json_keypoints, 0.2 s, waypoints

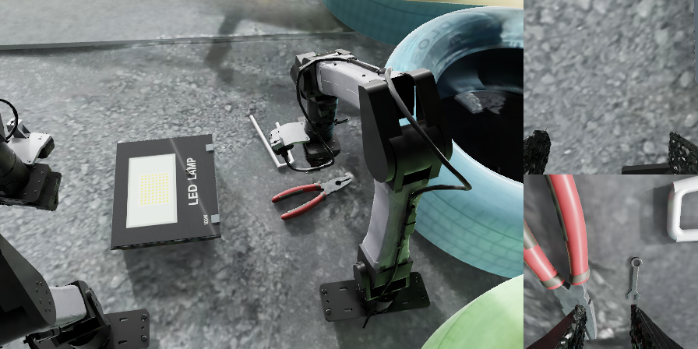R 292 -204 67, -9 -1 -100, 99 4 -9, 30. L 202 331 176, 12 7 -99, -22 -97 -9, 75. Camera -230 -11 850, 54 -8 -84, -14 -99 0
{"right": {"points": [302.4, -202.6, 186.0, 266.6, -205.5, 68.8, 316.8, -203.2, 64.3]}, "left": {"points": [188.3, 322.2, 295.2, 192.0, 284.4, 171.8, 212.8, 376.7, 180.8]}}

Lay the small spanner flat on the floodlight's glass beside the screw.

{"right": {"points": [309.3, -204.2, 189.9, 282.4, -206.0, 70.2, 333.6, -203.2, 69.6]}, "left": {"points": [188.4, 322.3, 295.1, 191.8, 283.9, 171.7, 213.0, 377.4, 180.8]}}
